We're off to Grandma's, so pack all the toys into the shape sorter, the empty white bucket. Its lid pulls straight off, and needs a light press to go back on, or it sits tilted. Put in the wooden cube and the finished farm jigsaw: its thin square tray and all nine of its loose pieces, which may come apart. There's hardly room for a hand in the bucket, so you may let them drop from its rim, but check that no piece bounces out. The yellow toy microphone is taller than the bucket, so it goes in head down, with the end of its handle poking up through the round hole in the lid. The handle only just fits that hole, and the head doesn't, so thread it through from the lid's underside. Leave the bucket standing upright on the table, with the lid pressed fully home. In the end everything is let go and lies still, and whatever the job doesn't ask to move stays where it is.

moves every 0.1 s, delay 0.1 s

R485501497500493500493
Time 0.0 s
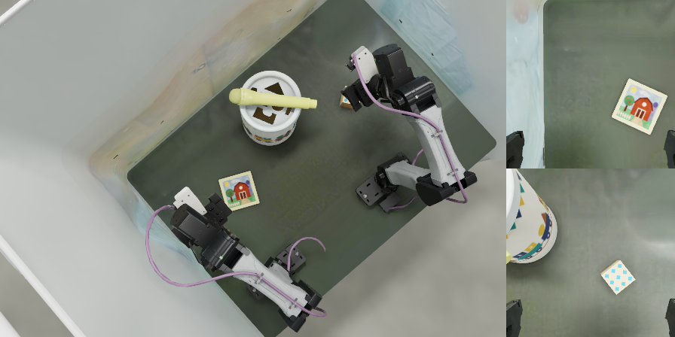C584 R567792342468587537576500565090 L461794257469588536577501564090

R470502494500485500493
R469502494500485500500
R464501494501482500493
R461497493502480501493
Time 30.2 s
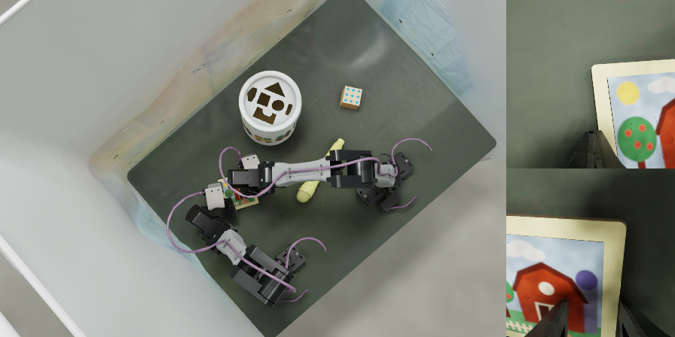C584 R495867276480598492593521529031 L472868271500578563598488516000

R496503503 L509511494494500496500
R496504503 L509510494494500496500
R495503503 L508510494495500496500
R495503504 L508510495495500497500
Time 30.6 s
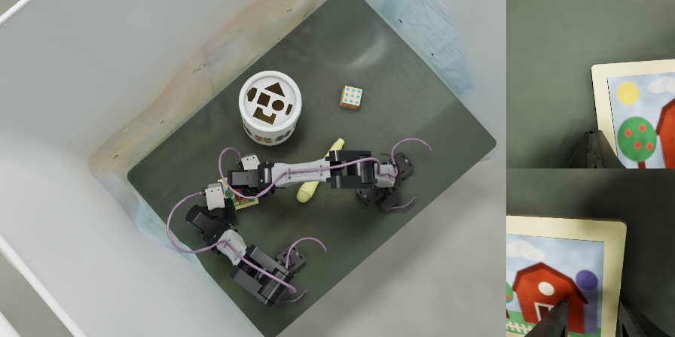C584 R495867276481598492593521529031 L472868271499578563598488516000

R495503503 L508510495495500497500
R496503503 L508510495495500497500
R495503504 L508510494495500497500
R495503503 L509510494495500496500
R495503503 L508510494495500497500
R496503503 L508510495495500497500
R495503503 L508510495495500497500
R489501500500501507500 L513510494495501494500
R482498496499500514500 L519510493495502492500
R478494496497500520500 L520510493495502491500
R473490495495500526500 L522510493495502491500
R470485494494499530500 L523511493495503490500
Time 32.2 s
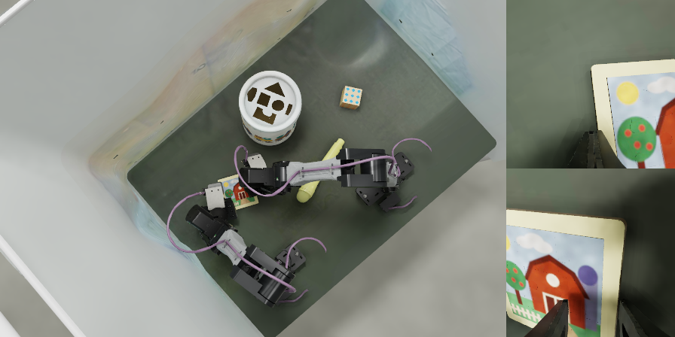C584 R495866276462592489587539528031 L472868271499578563598488516000

R470459493494479525500 L525511492495503489500
R472458491499480527500 L525511492495503489500
R472457490505483531500 L525511492495503489500
R473456490510487533500 L525511492495503489500
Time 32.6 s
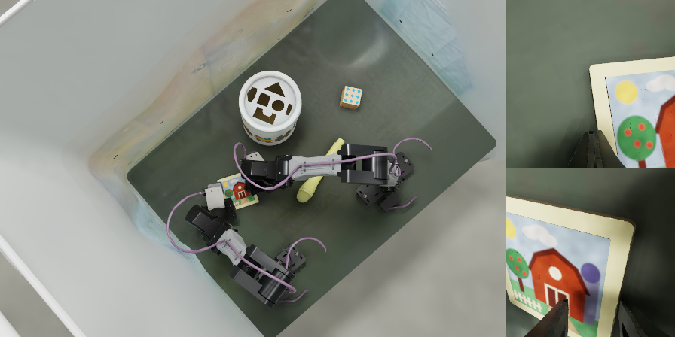C584 R495866276458589481581546537031 L472868271499578563598488516000

R474455489513489534500 L525511492495503489500
R475455489516493535500 L525511492495503489500
R475454491517498536500 L525511492495503489500
R474455493515505534500 L525511492495503489500
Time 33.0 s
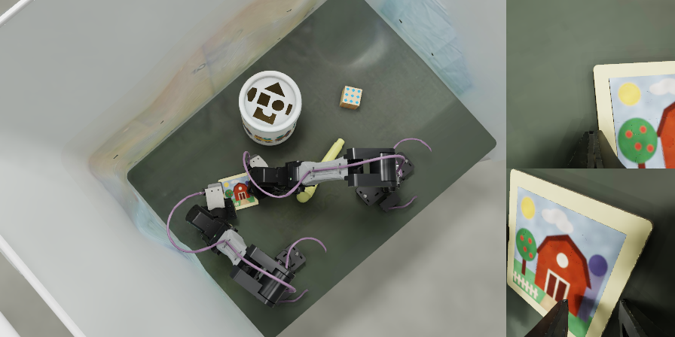C584 R497866274447584488569551551031 L472868271499578563598488516000

R473455495512511532500 L525511492495503489500
R473455498504517530500 L525511492495503489500
R473455499497520529500 L524511492495503489500
R474455500489520528500 L524511492495503490500
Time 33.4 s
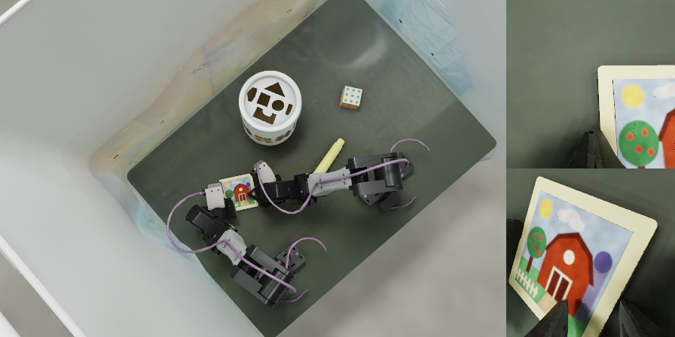C584 R497865272436576504566553553031 L472868271499578563598488516000

R475455500485519528500 L523510492495503490500
R477457500481514527500 L522510492495503490500
R479459499479509526500 L521510493495502491500
R479460498478506525500 L519510493495502491500
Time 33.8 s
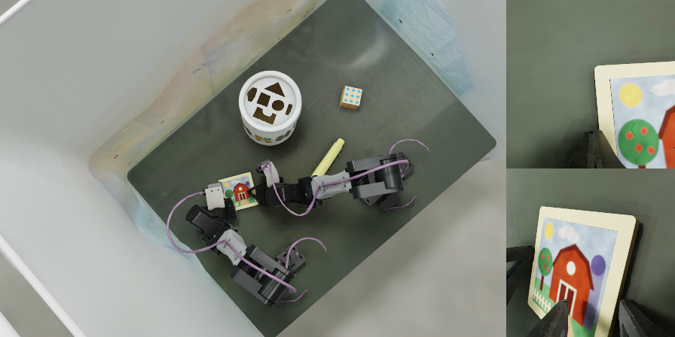C584 R497864274429570511568563537031 L472868271500578563598487516000

R479462497478504524500 L517510493495502492500
R478465496481502523500 L514509493495501494500
R477469494484499521500 L510509494495500495500
R478473493488498520482 L509509494495500496500
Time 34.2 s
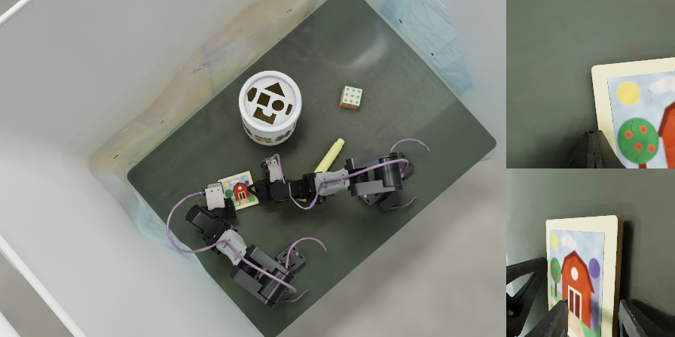C584 R496862275423563506563575522031 L472868271500578563598487516000

R484482496491497516482 L507508494495500497500
R490489498494498512490 L506508494495499497500
R494494499496498510500 L504508494495499498500
R496492499497498508500 L504508494495499498500
